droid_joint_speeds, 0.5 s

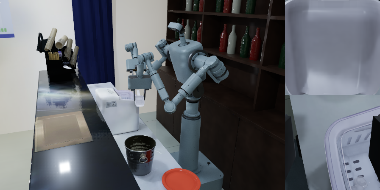R joints 160 -96 -95 -110 52 132 -22, 379 -66 396, 16 61 -78, 97 -25 0, 48. L joints -152 -91 129 -112 -56 128 27, 434 142 337, -6 -28 -96, -97 22 0, 61. Camera 972 1676 953, -32 -88 -34, -94 34 0

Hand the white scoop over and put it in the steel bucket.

[0.08, 0.01, 0.20, -0.05, 0.08, 0.22, 0.00, 0.45, 0.12, 0.40, -0.45, 0.03, 0.03, 0.05, 0.42, 0.39]
